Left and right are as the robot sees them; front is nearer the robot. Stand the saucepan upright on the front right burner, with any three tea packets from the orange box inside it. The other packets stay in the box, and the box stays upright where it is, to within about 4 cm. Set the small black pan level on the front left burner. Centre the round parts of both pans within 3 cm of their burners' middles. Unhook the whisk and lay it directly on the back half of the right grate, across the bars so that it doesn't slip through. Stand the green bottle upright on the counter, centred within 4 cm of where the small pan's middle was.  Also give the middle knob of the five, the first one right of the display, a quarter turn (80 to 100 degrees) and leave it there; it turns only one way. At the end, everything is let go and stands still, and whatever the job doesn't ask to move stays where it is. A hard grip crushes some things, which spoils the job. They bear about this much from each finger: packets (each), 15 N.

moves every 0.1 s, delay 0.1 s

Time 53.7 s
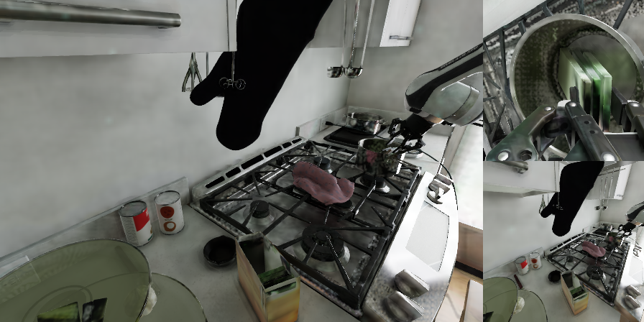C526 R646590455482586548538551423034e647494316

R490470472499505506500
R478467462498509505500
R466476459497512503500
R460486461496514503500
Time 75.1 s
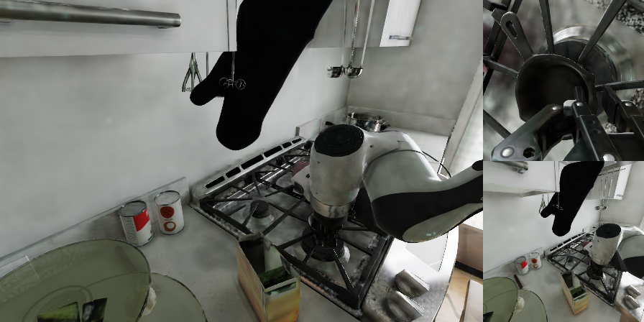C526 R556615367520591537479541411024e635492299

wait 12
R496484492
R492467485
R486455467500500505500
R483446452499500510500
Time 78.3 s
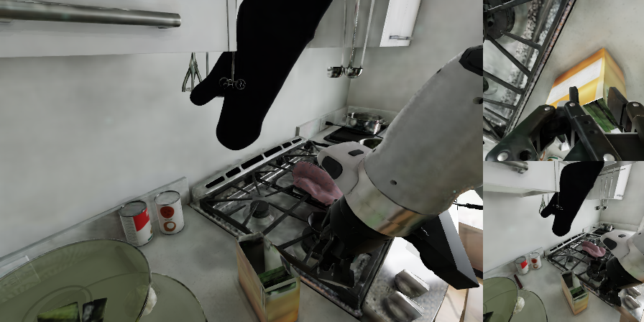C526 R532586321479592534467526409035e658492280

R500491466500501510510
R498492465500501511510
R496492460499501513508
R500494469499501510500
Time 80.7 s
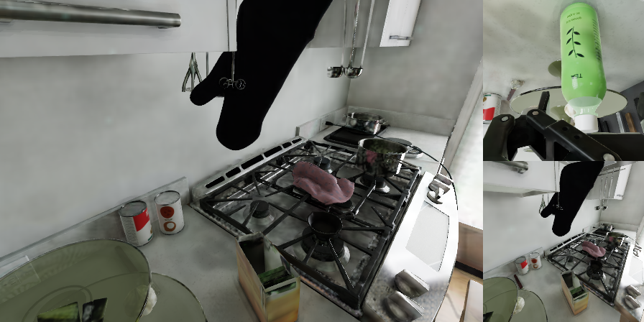C526 R511583265433570527462499408088e660499261

R493495502504502506500
R494496504505502506500
R496496506505502504500
R498495508505502503500
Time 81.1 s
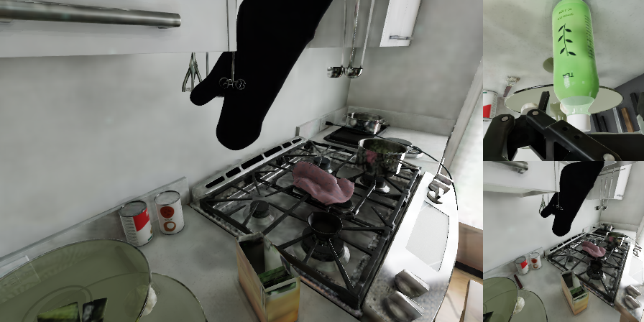C526 R510583263431567526462497408088e660500258

R498495509505502503500
R498495509504502503500
R499495509504502502500
R500496508504502502500
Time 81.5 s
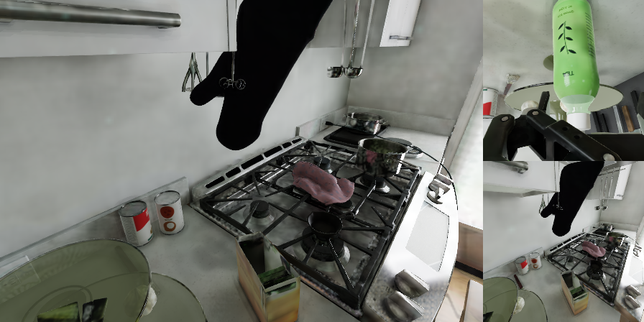C526 R509583264430566528461498408088e660501256

R500497505503501501500
R501499503
R501500502
R502501501
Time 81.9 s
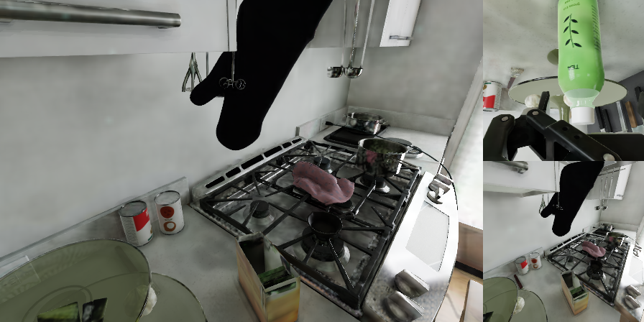C526 R509582265429564530461500408088e661502254

R502502501
R502503501
R502503501
R501502501
R501502500
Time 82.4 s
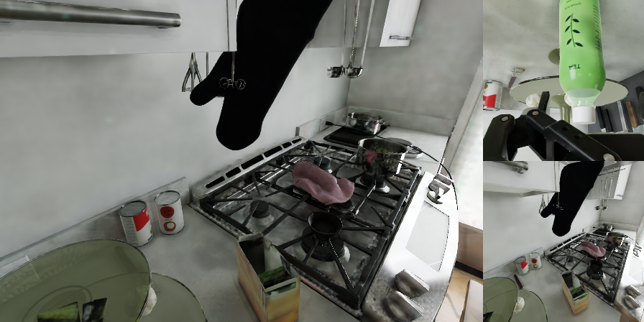C526 R509582265430564531460500408088e661502254

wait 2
R489510504
R478518508
R472522510
R465522509
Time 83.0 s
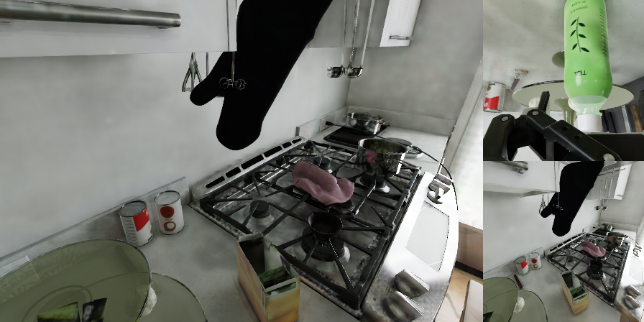C526 R507587268431564533459502409088e656503252

R463521507497499501500
R465518503497498501500
R469514500497498501500
R475507497497498502500
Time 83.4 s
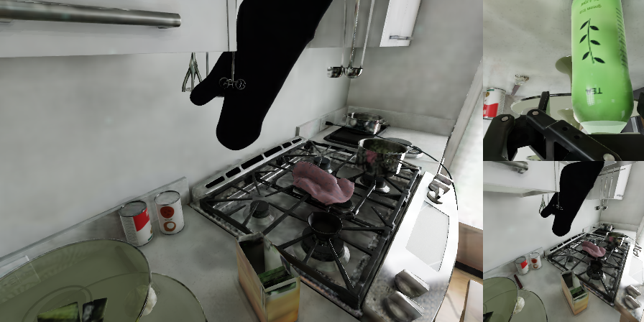C526 R500594272431565533458502409088e646504249

R481502494497498502500
R485498493498498502500
R488497492498498502500
R489495492498498502460
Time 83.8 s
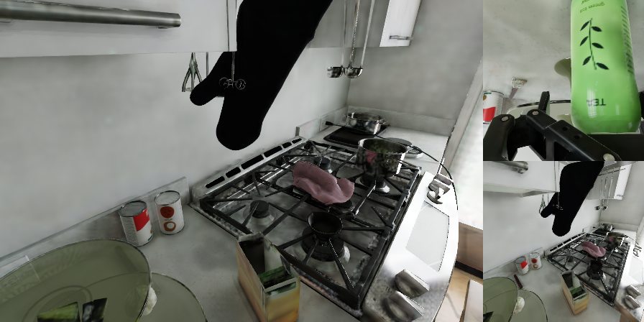C526 R497597273432565533458502409088e640505248

R490494493498498502460
R491494493498498502460
R491494494498498502460
R492495494498498502460
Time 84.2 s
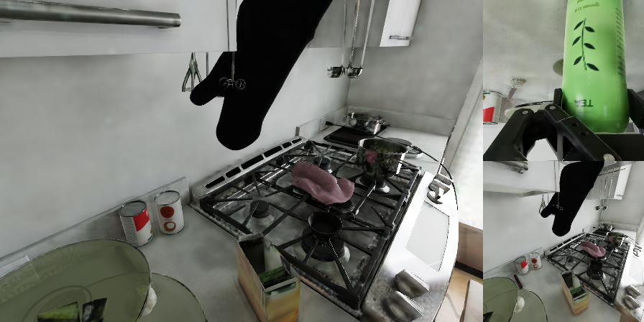C526 R496596273431565533459502409064e640506248

R493495495498498501460
R494495496499499501460
R496496497499499500460
R498498498
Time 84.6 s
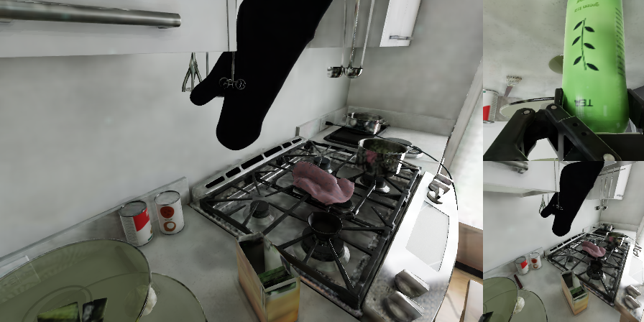C526 R494595272430564531460500409063e639505248

hold
hold
hold
R500496500
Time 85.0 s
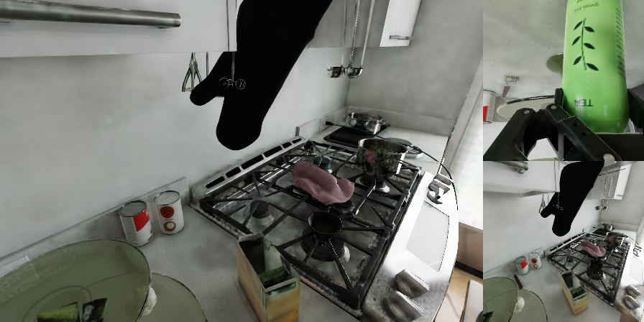C526 R494595271430565530460499408063e638505249

R500492499
R497479500
R496467501
R498471501
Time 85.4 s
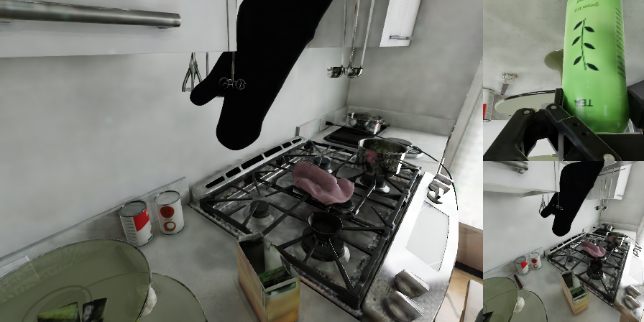C526 R493592271429564530460499408063e639504250

R501482500
R504494500
R505500501
R505500501
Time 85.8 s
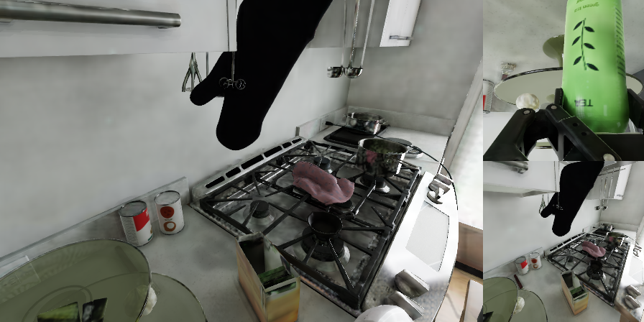C526 R491586271429564529460498408063e640502253

R504499501
R503499501
R502500501
hold
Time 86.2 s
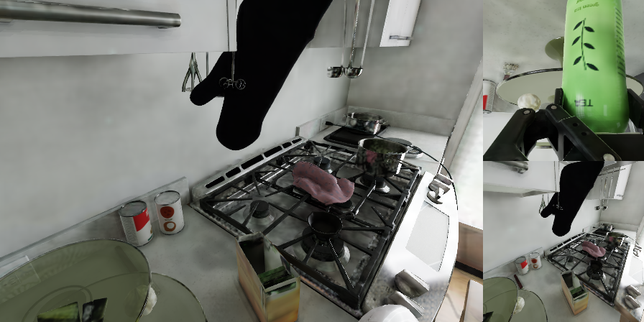C526 R492586271430565530460500408063e641502254

hold
hold
R512488506500503500490
R522474512500505500490
R532459519500508501490
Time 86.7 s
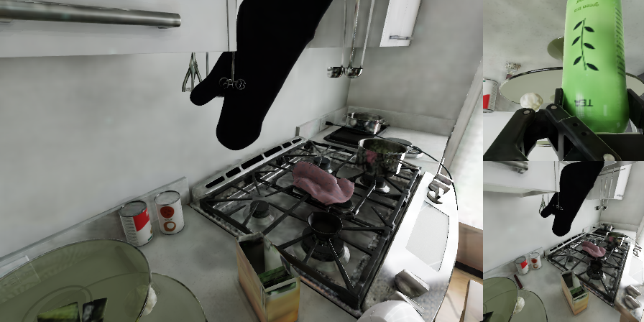C526 R494584273431565532459501409063e643501254

R537450524499510501490
R529448535500512501490
R520447545500513502490
R505458548501511502490
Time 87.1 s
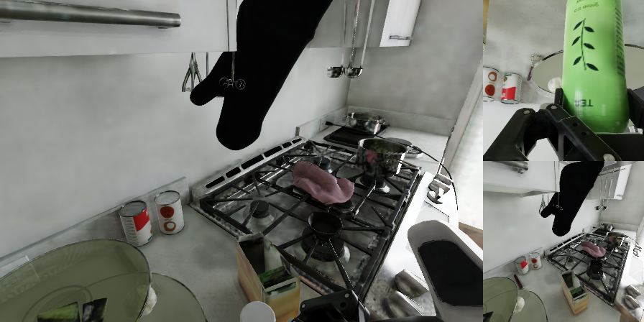C526 R502571281435566537450500413063e654499259

R493468546501510502490
R484475542501508501490
R484482528501506501490
R478486527500504501490
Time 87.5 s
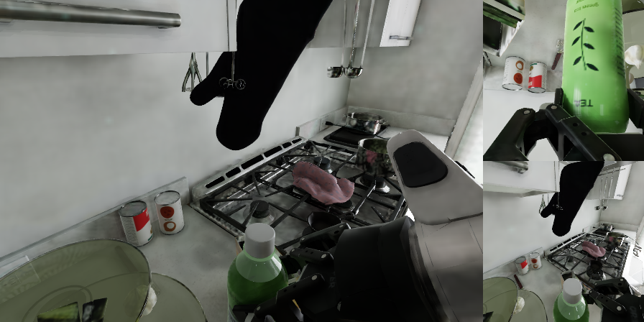C526 R502562295438565544442500419063e656498260

R473488528500504501490
R467489533500504501490
R471490525501503501490
R469490526501503501490
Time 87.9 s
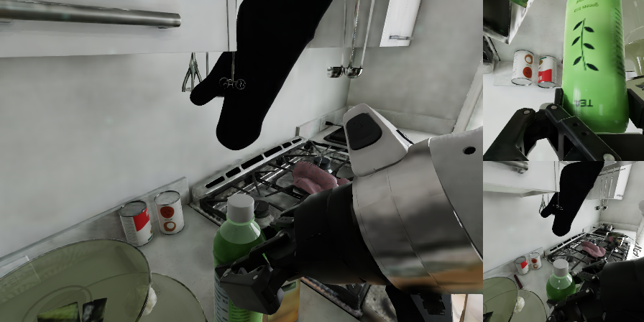C526 R496560306440565547438500422063e648497262

R468490527500503501490
R465488531500504501490
R471489524500504501490
R471491526500505502490
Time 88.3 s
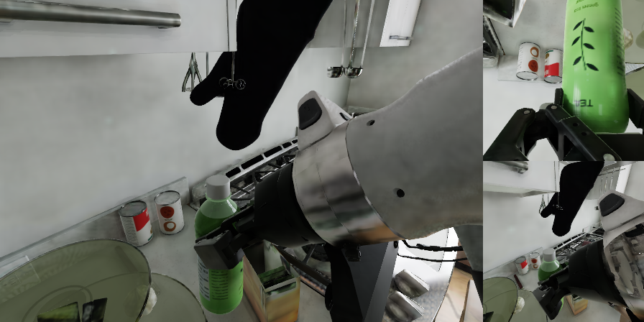C526 R490559314442565549436501423063e641496266

R471494529499505502490
R470495535499506502490
R476495527499505502490
R478498529499505502490
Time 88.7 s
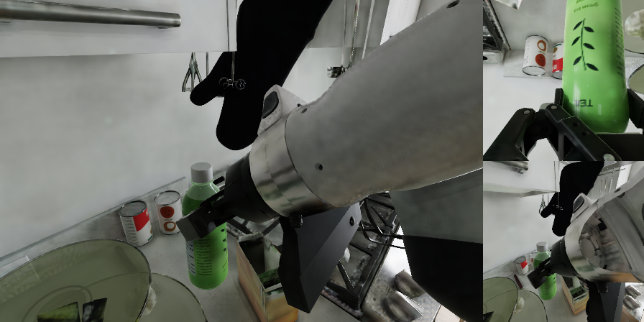C526 R484559325445565552433502426063e632495272

R480502531499505503490
R481506536500506503490
R484503528500505503490
R488506528500505503490
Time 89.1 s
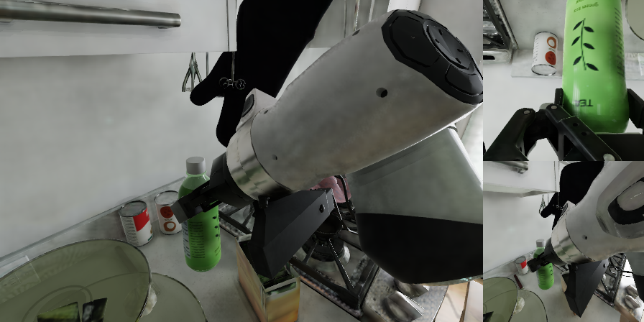C526 R481562335448566554430502429063e626496277

R490510528500504504490
R491516532500505504490
R492512525500504504490
R495515527501504504490
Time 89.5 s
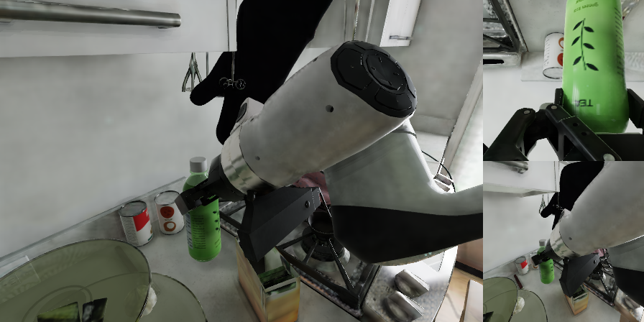C526 R481568345450567556426501433063e621497280

R497519527501504504490
R499526531502505503490
R499522525502504503490
R499525526502505503490
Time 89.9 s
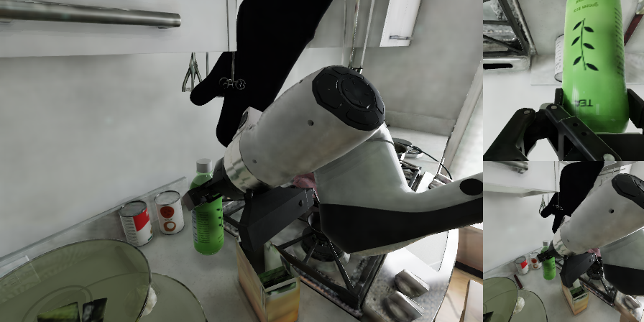C526 R482573354452566557424502435063e617498281

R499528527501505503490
R500532531501505503490
R499527525501504504490
R498528521501504504490
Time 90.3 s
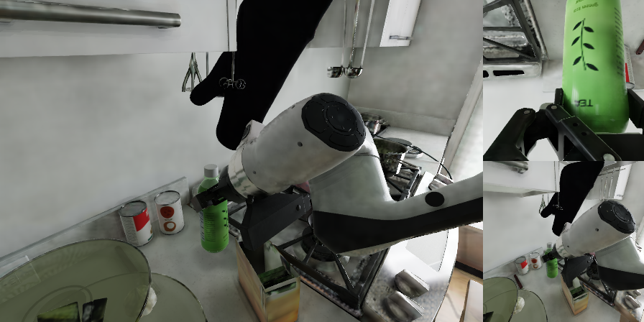C526 R484579361454566559422502437063e613500280

R496528515501504504490
R495528512500503503490
R495526511500503503490
R494522511500502503490
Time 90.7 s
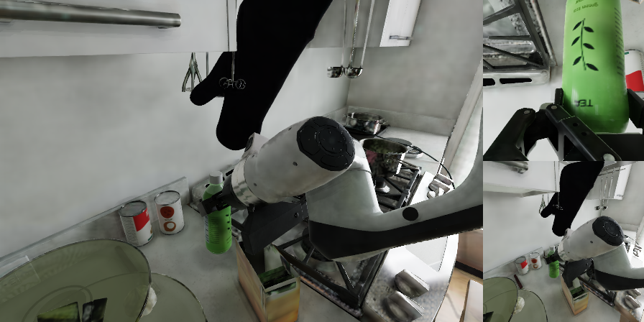C526 R485586365455566560421502439063e609503279

R494519508500502504490
R494517505500502504490
R494516503500502504490
R493514502500501503490
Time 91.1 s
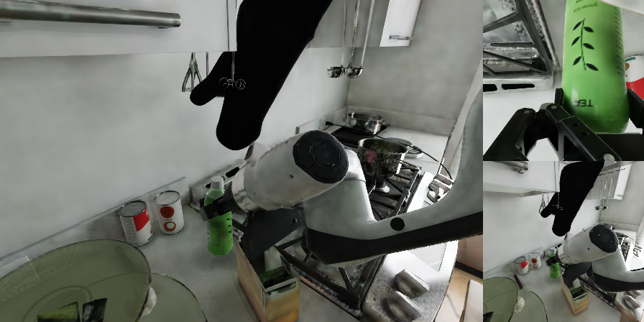C526 R486590367456566561420502440063e605505278

R493514502500501503490
R493515502499501504490
R494514502499501504490
R494511502499501504490
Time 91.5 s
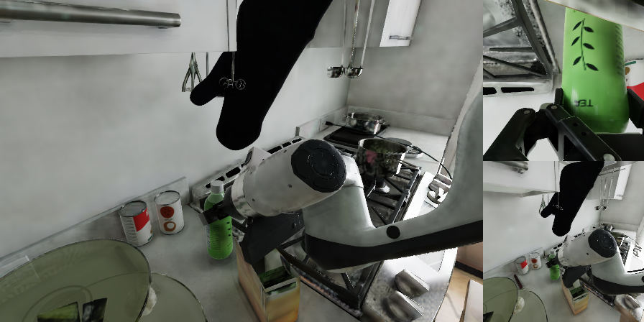C526 R485593367456565561420503440063e604506277

R494509502499501503490
R494507502499501503490
R494506502499501504490
R494506502499501504490
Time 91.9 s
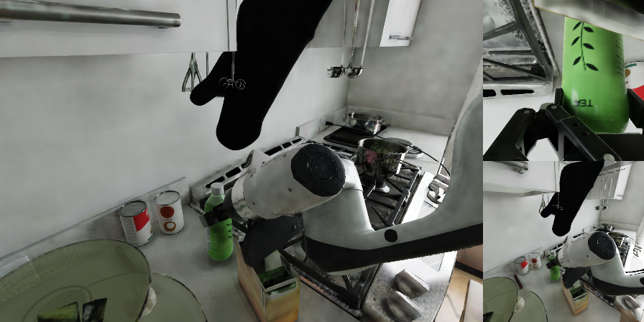C526 R485594367456565561420502440063e603507277

R495505502500501503490
R496504501
R497502501
R498499500
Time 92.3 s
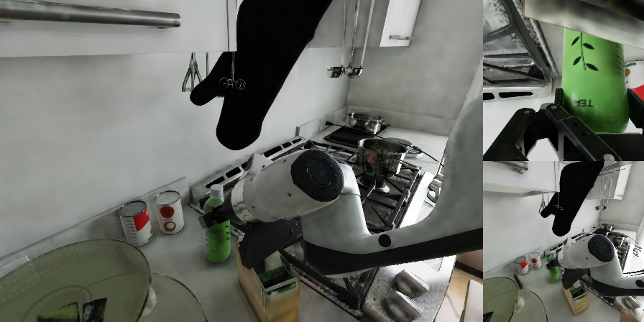C526 R484596368455565561420500440063e601509276

R498497500
R499496500
R499496500
R499497501
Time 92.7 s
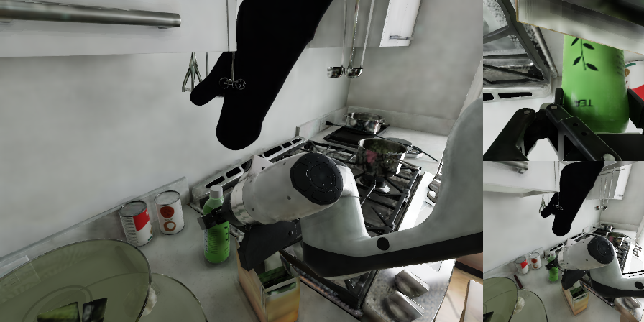C526 R484596367454564561420500440063e600509276

R500498501
hold
hold
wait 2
R501500500500500499525
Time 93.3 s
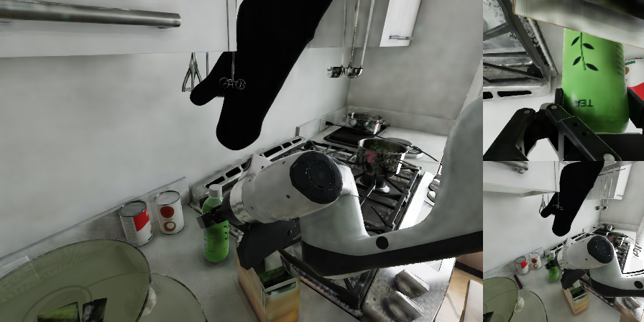C526 R484596368454564562420500440063e600509276

R501500500500500499525
R501500500500500499525
R502500500500500499518
R502501500500500499509
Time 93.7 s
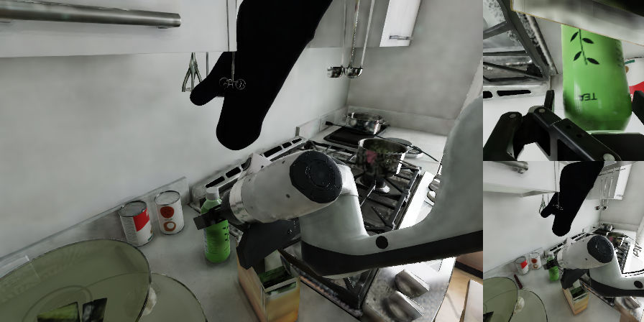C526 R483595368454564562420500440088e600509276

R502501500
R502501499
R502501499
hold
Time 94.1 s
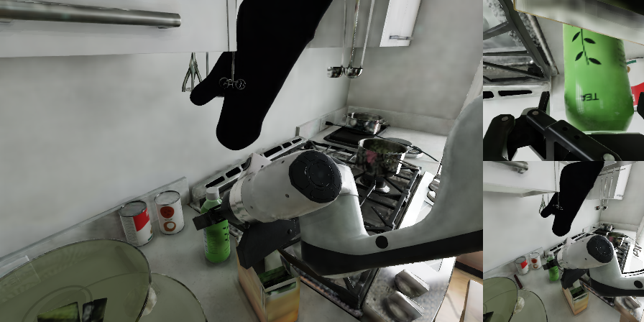C526 R484595368454564562420500441088e600509276

hold
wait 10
R509488489
R517476477
R527462465500500501500
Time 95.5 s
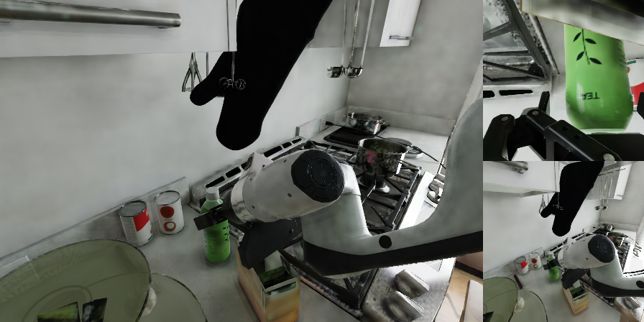C526 R485593366455564562420501440088e605507274

R533455457500500502500
R536449460504501506500
R537445465508501509500
R536438475513502513500
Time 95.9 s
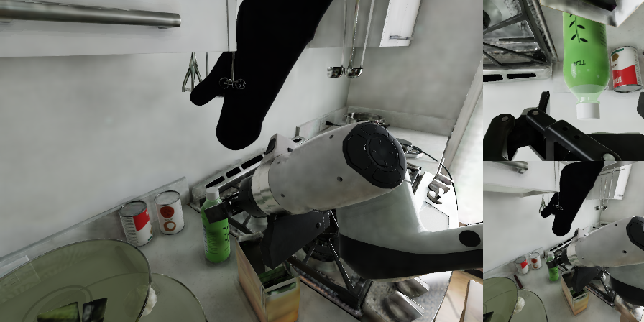C526 R495578354452561563420500439088e619503264

R535429482518504517500
R533419485523505521500
R534414485525505522500
R527433488521504518500
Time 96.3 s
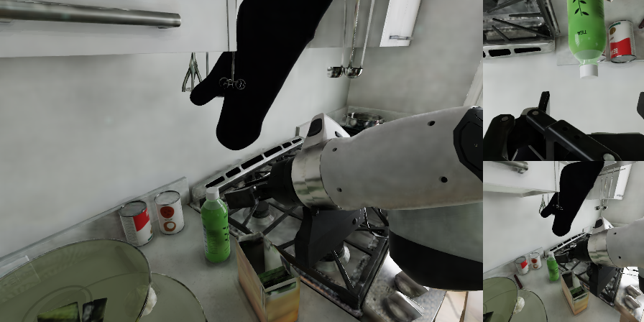C526 R503561349446546571420498440088e631507250

R529432487521504518500
R531429486521504519500
R534421485523504521500
R536416481524503522500
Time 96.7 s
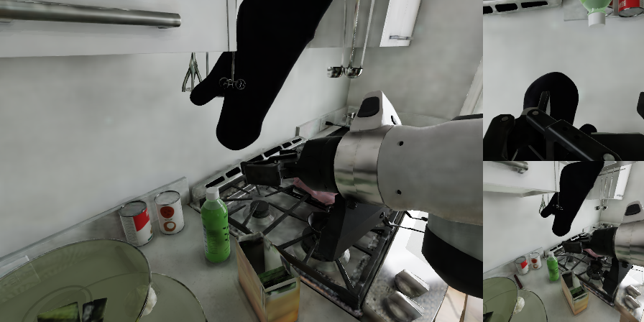C526 R511543346444526578418496442088e637519234

R538415478525503523500
R529437482520503518500
R530438481520503518500
R528439481520502517500
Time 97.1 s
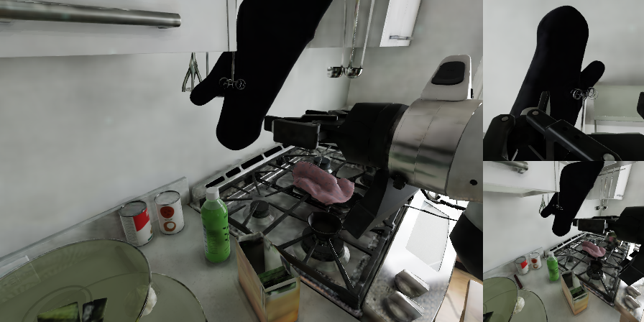C526 R519525343444503582418493444088e640535222

R529434481521502518500
R521450485517501514500
R512468489513501510500
R505482491509500506500
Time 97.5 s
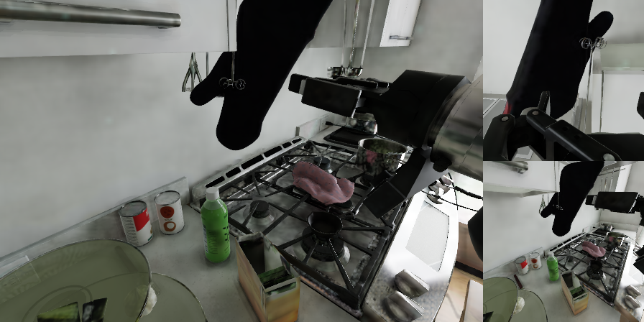C526 R526512340445488583417491444088e640546217

R501489493507500504500
R498491493505499504500
R497492493505499504500
R497494495504499503500
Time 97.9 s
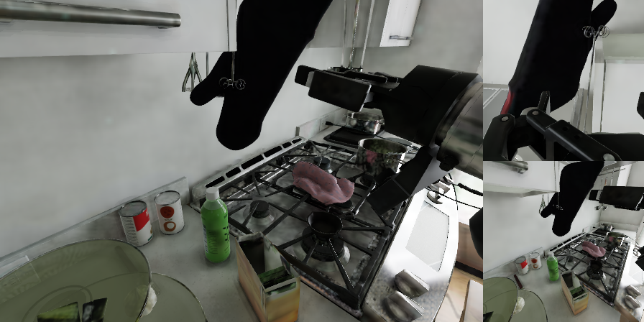C526 R527509339446483582417491444088e638550216

R498497496503500502500
R498499498
hold
hold
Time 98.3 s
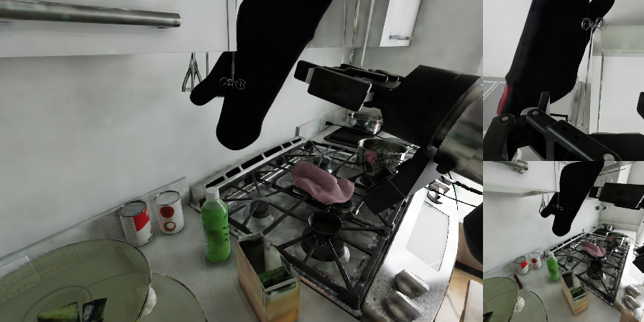C526 R526508338447479582418491444088e636554216

hold
hold
hold
R489501511499499499483
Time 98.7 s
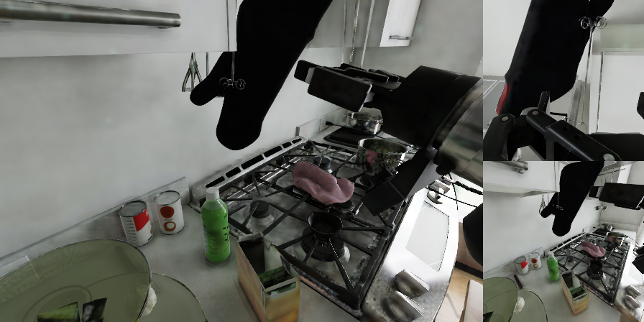C526 R526508338447478582418491444088e634555216

R478501522499499499483
R478501522499499499486
R470500528499499500477
R464498530499499500480
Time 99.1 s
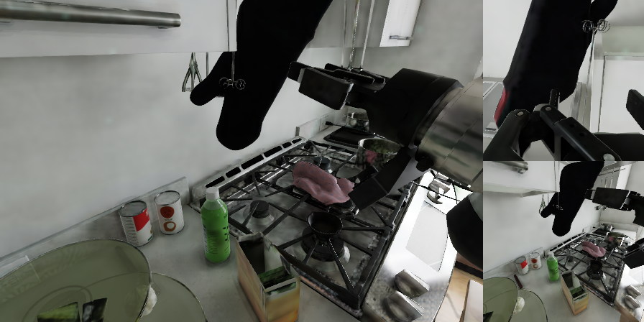C526 R523509343446478582418492444071e628554218

R466498525498498500480
R463497528498498499468
R461497530498498499477
R464497526498498500481
